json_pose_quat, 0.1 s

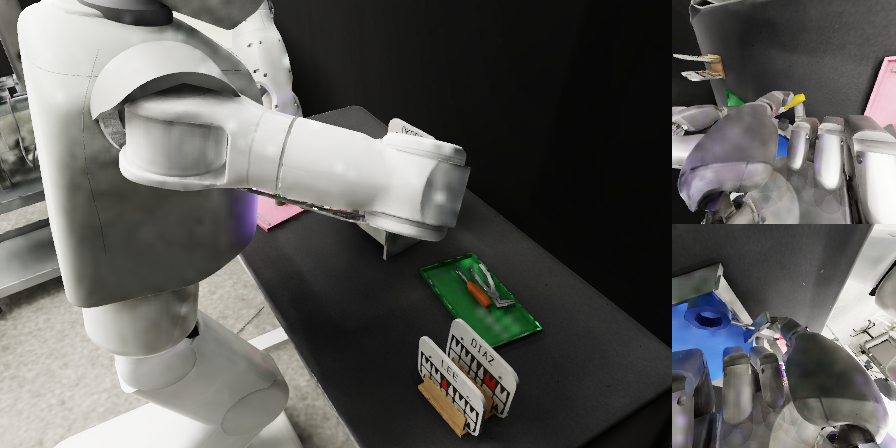R 374 -41 112, -8 6 -100, -79 -62 2, 15, tips -47 -81 194, -45 -104 194, -30 -74 98, -9 -79 96, 11 -86 85. L 300 48 105, -34 -47 -82, 63 53 -57, 8, tips -45 86 191, -46 105 194, -25 80 101, -5 81 94, 14 86 83. Camera -126 -782 819, 40 66 -63, 86 -52 0
{"right": {"position": [0.374, -0.041, 0.112], "rotation": [0.012, -0.898, 0.437, 0.048], "gripper": 0.015, "thumb": [-0.047, -0.081, 0.194], "index": [-0.045, -0.104, 0.194], "middle": [-0.030, -0.074, 0.098], "ring": [-0.009, -0.079, 0.096], "little": [0.011, -0.086, 0.085]}, "left": {"position": [0.300, 0.048, 0.105], "rotation": [0.065, -0.381, -0.873, 0.297], "gripper": 0.008, "thumb": [-0.045, 0.086, 0.191], "index": [-0.046, 0.105, 0.194], "middle": [-0.025, 0.080, 0.101], "ring": [-0.005, 0.081, 0.094], "little": [0.014, 0.086, 0.083]}}

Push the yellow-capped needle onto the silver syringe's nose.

{"right": {"position": [0.368, -0.036, 0.112], "rotation": [0.015, -0.901, 0.429, 0.059], "gripper": 0.000, "thumb": [-0.048, -0.081, 0.194]}, "left": {"position": [0.303, 0.045, 0.107], "rotation": [0.052, -0.387, -0.871, 0.299], "gripper": 0.000, "thumb": [-0.045, 0.086, 0.192]}}
